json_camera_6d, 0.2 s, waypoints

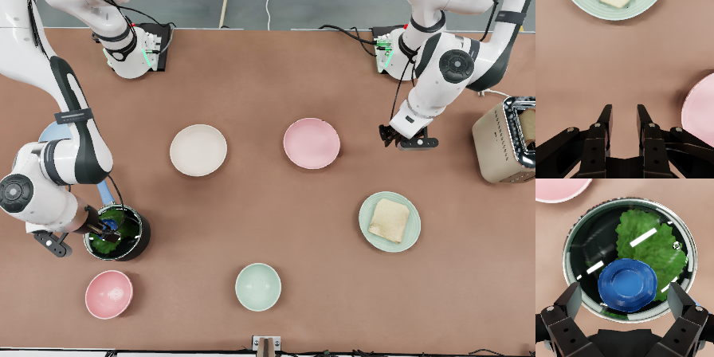R -462 144 918, 1 34 94, -84 -52 19, 87. L 378 -110 970, 0 33 94, -100 0 -1, 28. Camera 1055, 0 -33 -94
{"right": {"position": [-0.462, 0.144, 0.918], "rotation": [-0.549, 0.788, -0.278, -0.836, -0.515, 0.190], "gripper": 0.087}, "left": {"position": [0.378, -0.110, 0.970], "rotation": [0.004, 0.944, -0.330, -1.000, 0.002, -0.006], "gripper": 0.028}}

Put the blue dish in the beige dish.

{"right": {"position": [-0.488, 0.115, 0.893], "rotation": [-0.638, 0.735, -0.231, -0.770, -0.614, 0.174], "gripper": 0.047}, "left": {"position": [0.378, -0.110, 0.970], "rotation": [0.003, 0.944, -0.331, -1.000, 0.002, -0.006], "gripper": 0.028}}
